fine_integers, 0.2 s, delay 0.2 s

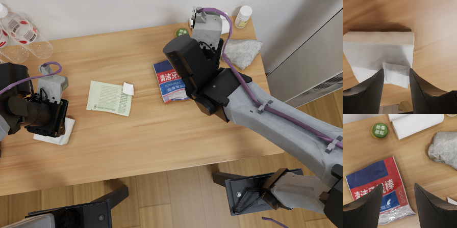R 376 -131 127, 79 -20 -58, -24 -97 1, 46. L 262 290 49, 15 -6 -99, -39 -92 0, 36. Camera 111 -19 707, 21 -3 -98, -16 -99 0
37629,-13126,12748,26725,-3220,13666,4563,26150,29028,4890,30380,-6098,2442,3581

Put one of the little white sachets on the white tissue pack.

37625,-13144,12744,26725,-3220,13664,4462,26550,28844,4773,30374,-6164,2389,0
